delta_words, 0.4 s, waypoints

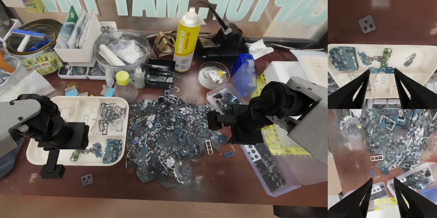R 218 500 176, -14 99 1, -1 -1 100, 51. L -236 533 150, 0 100 2, -100 0 -1, 59. Camera 586, 4 89 45, 100 -5 0

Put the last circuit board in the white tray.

R right 3 down 25 away 2 tipnear 1 cw 2 tipleft 1 open 1 L right 7 down 31 near 9 tipnear 1 cw 1 close 10
